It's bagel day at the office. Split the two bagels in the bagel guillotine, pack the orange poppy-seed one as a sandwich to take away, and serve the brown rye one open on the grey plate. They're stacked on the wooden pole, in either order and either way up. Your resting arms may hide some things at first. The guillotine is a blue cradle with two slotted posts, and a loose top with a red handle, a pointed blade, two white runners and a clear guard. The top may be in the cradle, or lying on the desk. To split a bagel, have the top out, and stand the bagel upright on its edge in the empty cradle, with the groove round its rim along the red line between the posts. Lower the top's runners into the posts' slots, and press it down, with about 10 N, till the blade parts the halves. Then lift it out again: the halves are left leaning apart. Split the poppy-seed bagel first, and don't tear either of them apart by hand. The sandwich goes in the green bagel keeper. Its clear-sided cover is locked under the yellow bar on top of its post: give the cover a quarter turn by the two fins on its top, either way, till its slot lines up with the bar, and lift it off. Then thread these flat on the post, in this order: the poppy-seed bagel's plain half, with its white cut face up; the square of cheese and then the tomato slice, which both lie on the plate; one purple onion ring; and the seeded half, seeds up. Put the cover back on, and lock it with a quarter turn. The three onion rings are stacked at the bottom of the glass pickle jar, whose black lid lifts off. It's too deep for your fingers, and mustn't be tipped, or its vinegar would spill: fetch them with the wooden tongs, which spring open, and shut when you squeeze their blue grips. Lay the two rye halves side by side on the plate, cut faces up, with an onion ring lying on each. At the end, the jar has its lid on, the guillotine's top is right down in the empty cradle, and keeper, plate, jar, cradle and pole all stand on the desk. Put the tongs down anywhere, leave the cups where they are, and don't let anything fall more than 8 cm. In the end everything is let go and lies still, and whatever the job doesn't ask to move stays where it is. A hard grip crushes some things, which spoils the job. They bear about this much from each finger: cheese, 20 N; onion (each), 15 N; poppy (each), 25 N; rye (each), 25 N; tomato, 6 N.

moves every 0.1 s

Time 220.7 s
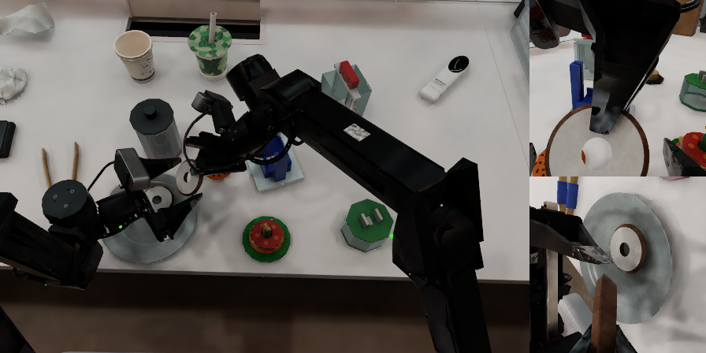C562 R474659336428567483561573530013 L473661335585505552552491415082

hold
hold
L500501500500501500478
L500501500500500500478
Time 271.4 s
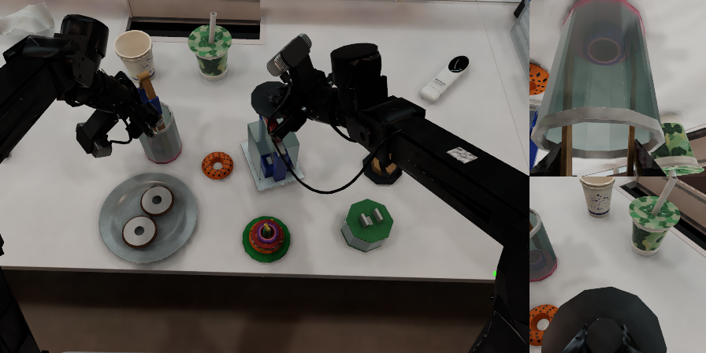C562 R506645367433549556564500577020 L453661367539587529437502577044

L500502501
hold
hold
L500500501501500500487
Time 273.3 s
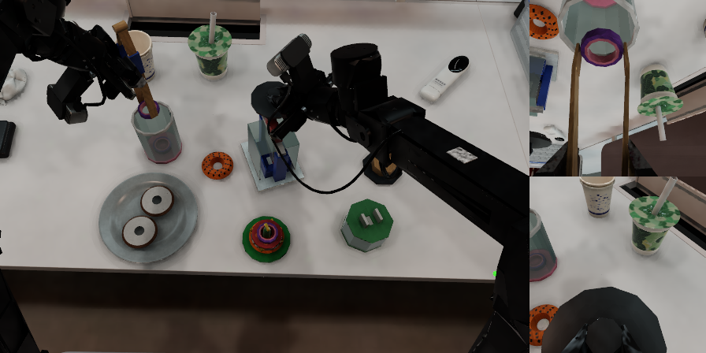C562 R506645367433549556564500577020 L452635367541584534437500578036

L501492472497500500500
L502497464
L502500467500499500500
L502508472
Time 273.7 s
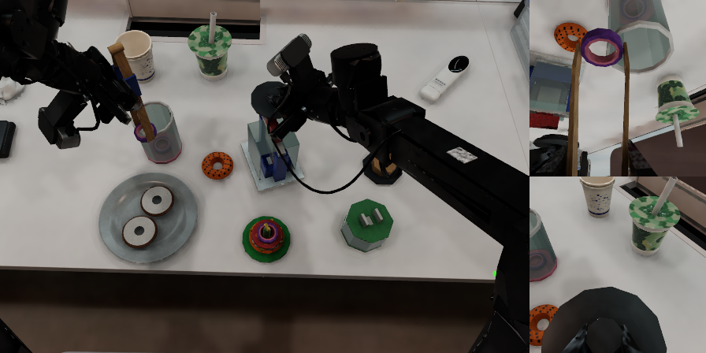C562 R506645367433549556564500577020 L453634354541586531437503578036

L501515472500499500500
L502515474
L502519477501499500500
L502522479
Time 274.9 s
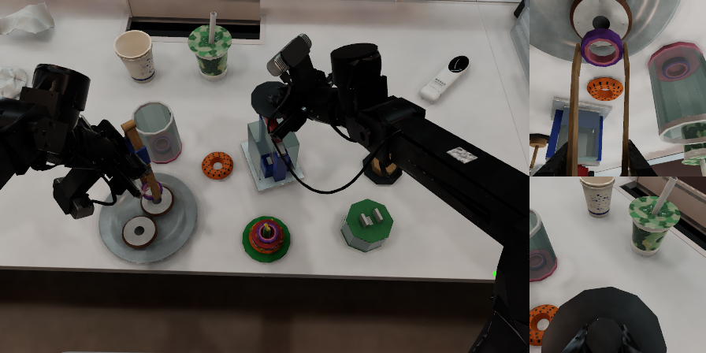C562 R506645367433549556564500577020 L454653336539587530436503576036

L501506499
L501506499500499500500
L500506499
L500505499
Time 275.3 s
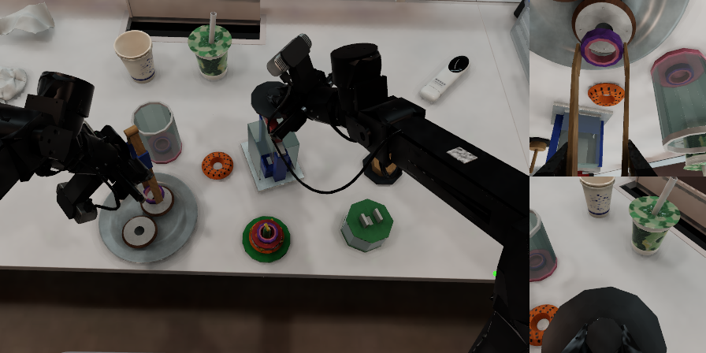C562 R506645367433549556564500577020 L455656336539587530435503576036

L500503500
hold
hold
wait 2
L500500500501497499500
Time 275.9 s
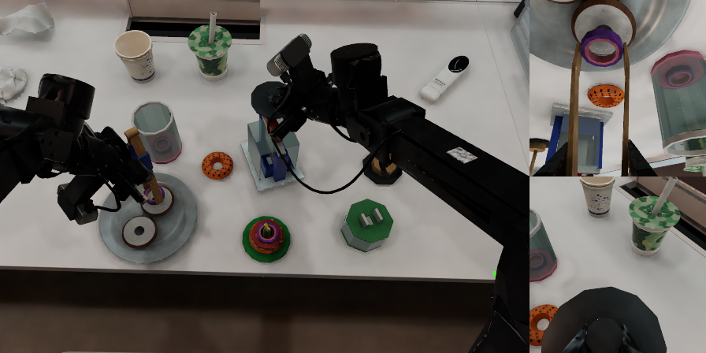C562 R506645367433549556564500577020 L455656336539587530435503576036

L499501499502494499500
L499501500501495499500
L500501501
L500504501
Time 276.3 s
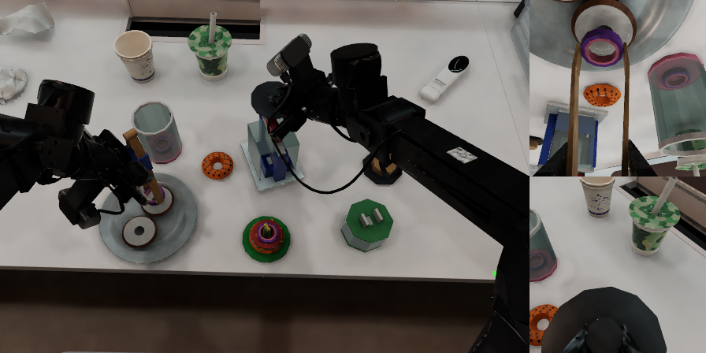C562 R506645367433549556564500577020 L455657335538586533431503572036

L500508501
L500509501
L500509501
L500509501
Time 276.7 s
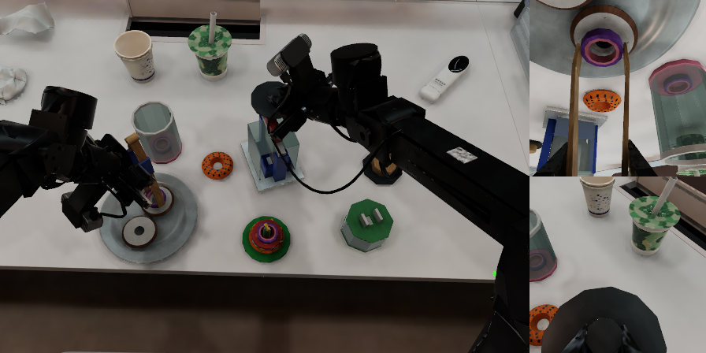C562 R506645367433549556564500577020 L455660335538586533431503572036

L500506501
L500503501
hold
hold
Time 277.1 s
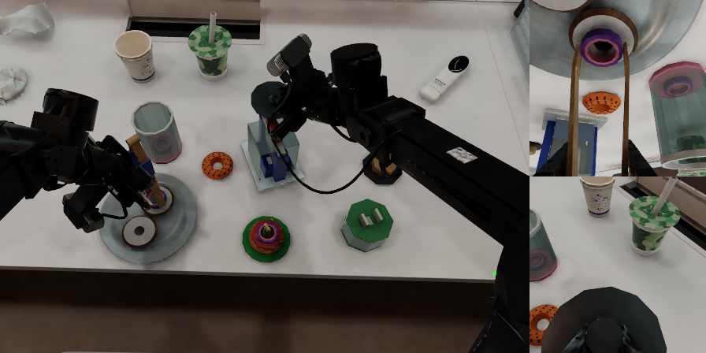C562 R506645367433549556564500577020 L455661335538586533431503572036

hold
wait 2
L500500500500500500514
L500500500500500500507
hold
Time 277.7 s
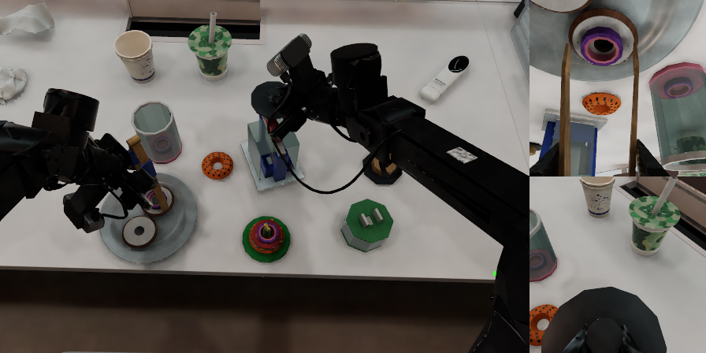C562 R506645367433549556564500577020 L455661335538586533431503572045

hold
hold
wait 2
L500491500
L500483500
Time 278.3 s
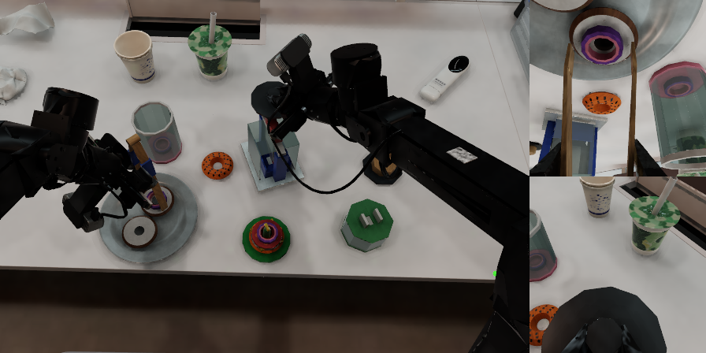C562 R506645367433549556564500577020 L455659336538586533431503572044

L500465506501499500500
L499452510
L498449522501498499500
L497455530
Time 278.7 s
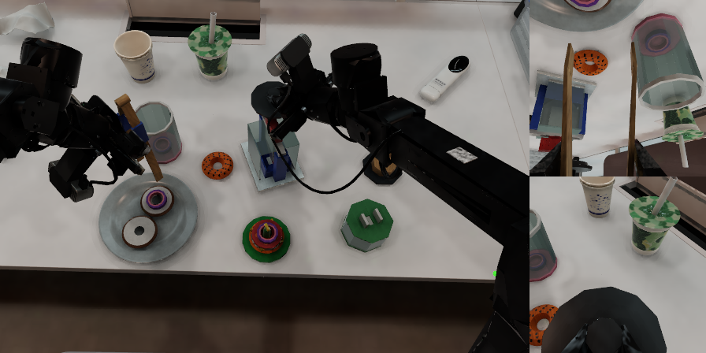C562 R506645367433549556564500577020 L454642343538585537430501571044

L497468533499499499500
L498478530
L499485526499500499500
L500488519
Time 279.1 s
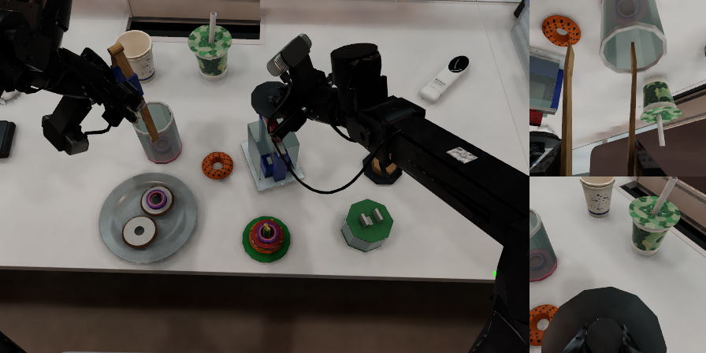C562 R506645367433549556564500577020 L453633356537585537428501569044

L501496515
L501503514500500499500
L500506513
L500503512
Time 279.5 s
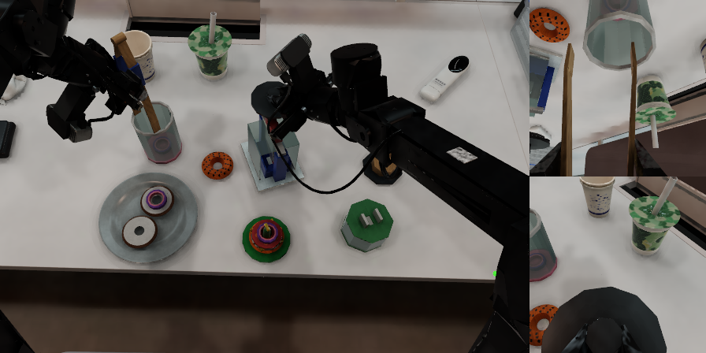C562 R506645367433549556564500577020 L453635361537585537427502569044

L501500510
L502500508
L501500508
L501500508502501498500
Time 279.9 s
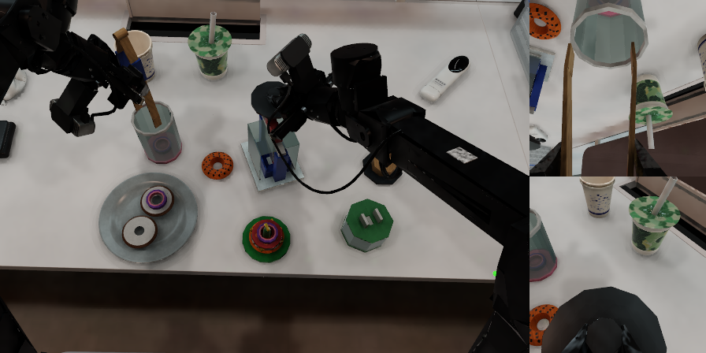C562 R506645367433549556564500577020 L452636364537585537427502569044

L501500508
L502499506
L501499503
L501497501
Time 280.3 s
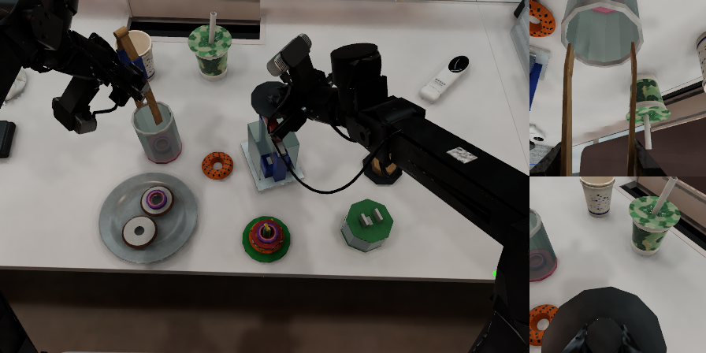C562 R506645367433549556564500577020 L452637366538584538427502569044

L501497500
L502497500
L502497500
L501497500
L501498500
hold
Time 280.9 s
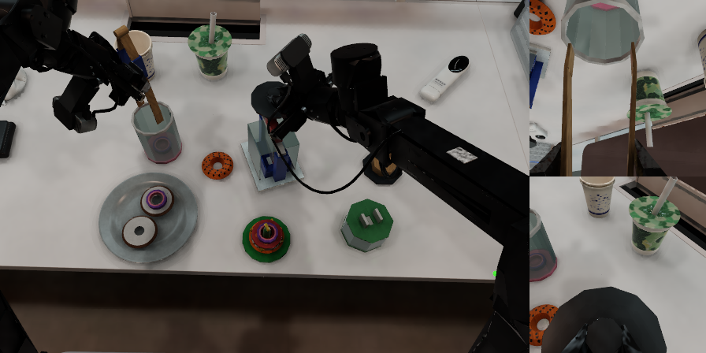C562 R506645367433549556564500577020 L453637366539584538428502569044

hold
hold
L500501500500499500487
L500503500501498500487
L499511500500499500492
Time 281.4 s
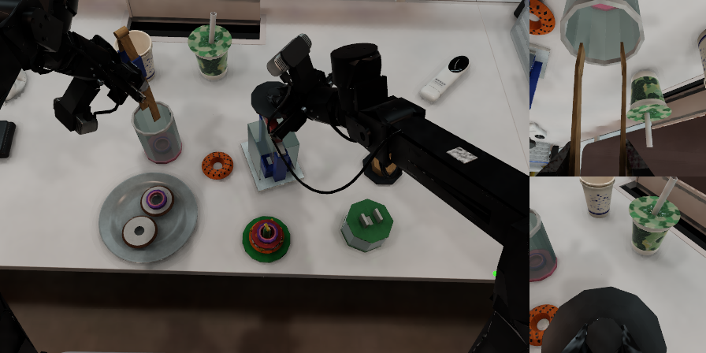C562 R506645367433549556564500577020 L453638366539584539428502569033

L499517500
L501526502498499502500
L502530504497499504500
L502532505497499505500
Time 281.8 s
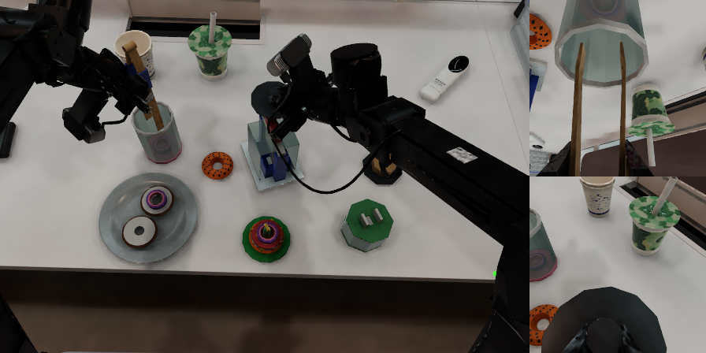C562 R506645367433549556564500577020 L453645367538585538428502569032

L502532504496499505500
L501526503496499504500
L500516502497499503500
L499514501498499502500
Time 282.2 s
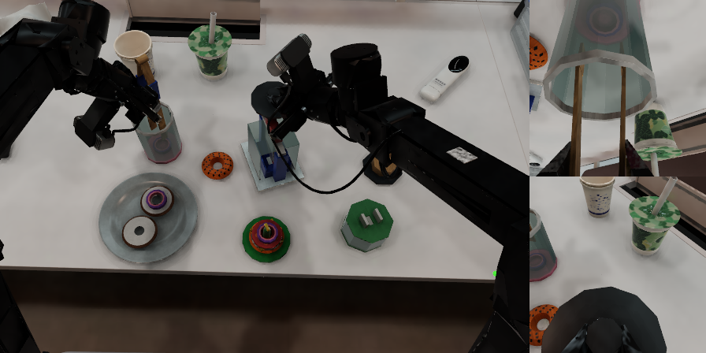C562 R506645367433549556564500577020 L454654368535588534428502569032

L499514500
L499515500
L499514501
L499512501
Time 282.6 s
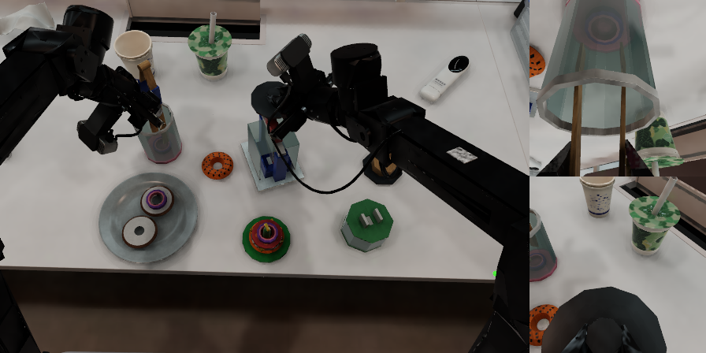C562 R506645367433549556564500577020 L454657368534588534428502569032

L499512501498499502500
L499513500498499502500
L499511500
L499508500
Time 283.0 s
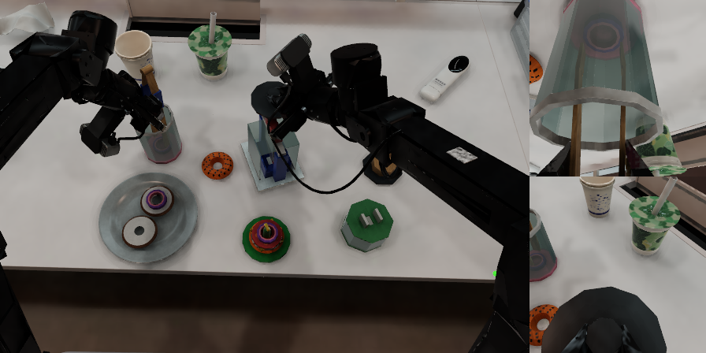C562 R506645367433549556564500577020 L454660368534588533428502569032

L499505500
L499505499
L499505499
L498505499
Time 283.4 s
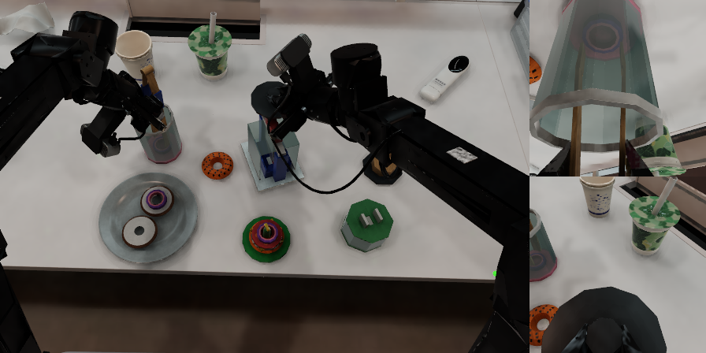C562 R506645367433549556564500577020 L454660368533588533428502569032

L499504499
L499502499
hold
hold
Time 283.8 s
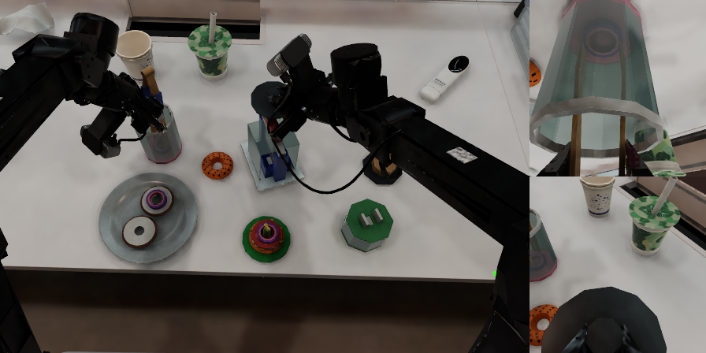C562 R506645367433549556564500577020 L454661368533589533427502569032

L500502500500499500511
L500502500500499500511
L500504501500500500506
L500505501
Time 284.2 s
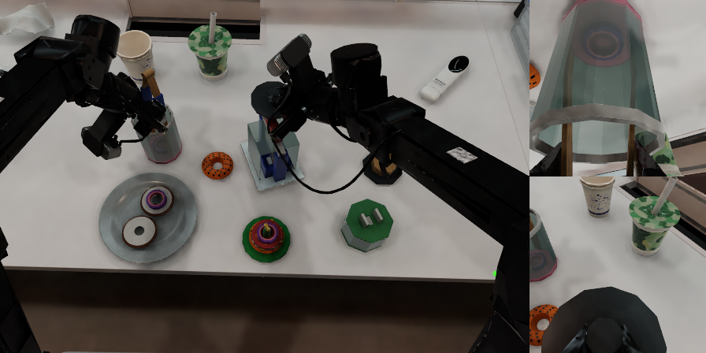C562 R506645367433549556564500577020 L454662368532589532427502568044

L500507500
L500504501
hold
hold
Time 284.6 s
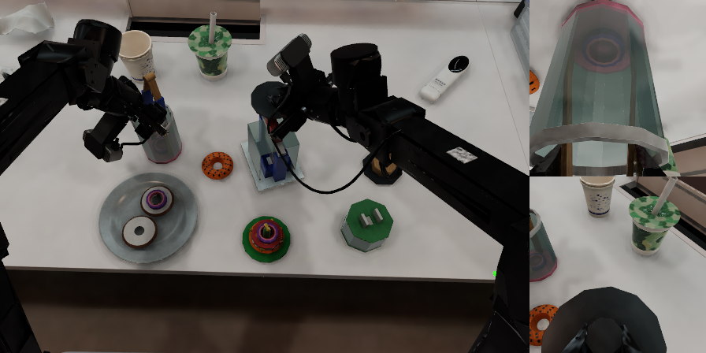C562 R506645367433549556564500577020 L454664368532589532427502568044

hold
hold
L500499501501500500487
L500499500500500500487
L500500500500500500492
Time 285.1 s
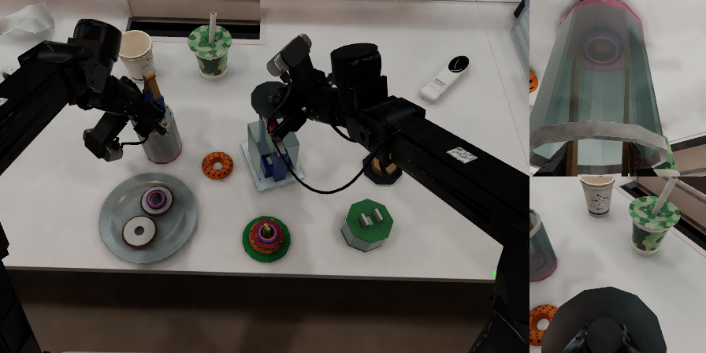C562 R506645367433549556564500577020 L454664368532589532427502568036

L500500499500500500495
L500485499501500500495
L499470499501500499495
L499470499501500499505
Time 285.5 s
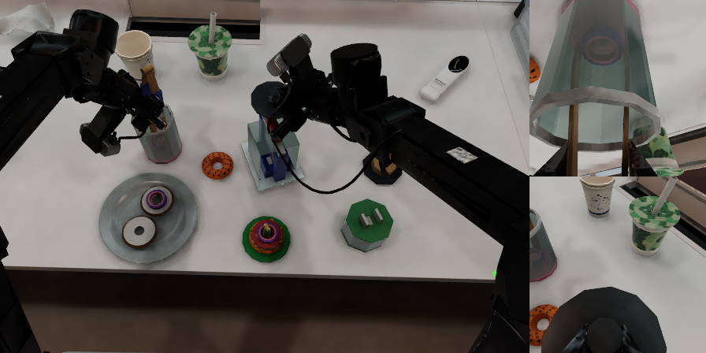C562 R506645367433549556564500577020 L454658368533588533427501568036

L498468496503500498500
L497467493503501496500
L497466494504501495500
R492501500 L499464496503501497500
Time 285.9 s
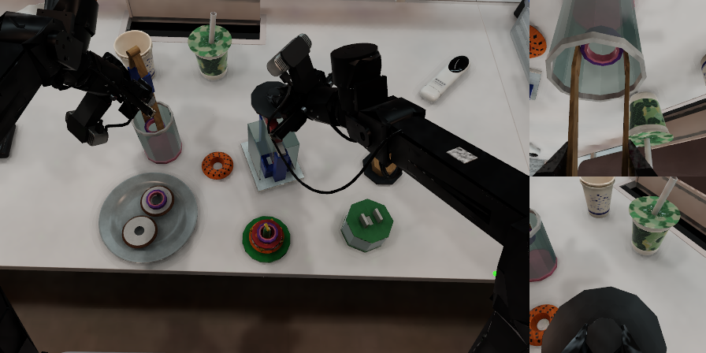C562 R506645367433549556564499577020 L453647367535586537427501568036

R483502500 L500463495
R479502500 L499464495
R473503501 L499482494
R467503502 L500497494
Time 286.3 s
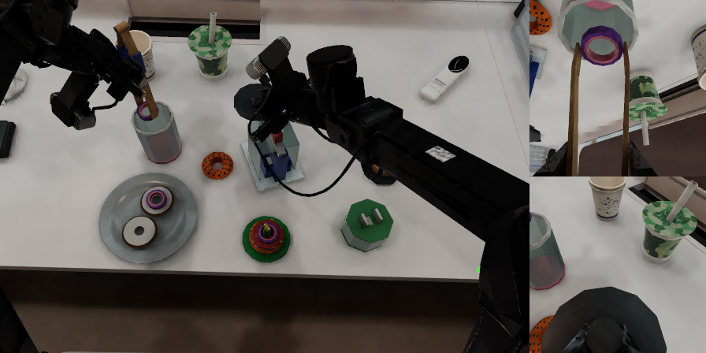C562 R497646367433550555563499577020 L452635366536585538427500568036

R463504502 L501501496
R463503501 L500496494
R464503503 L500492491
R464503502 L500488489499500499500
